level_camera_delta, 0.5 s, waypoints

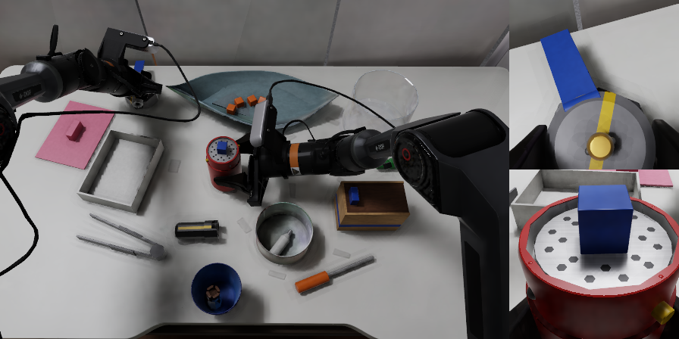R -56 649 365, -92 36 13, 13 -1 99, 62. L -251 658 570, 16 80 58, 96 1 -27, 56. Camera 706, 0 88 48, 100 0 0

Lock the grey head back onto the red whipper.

R500500500500500500489 L499398468489472483490
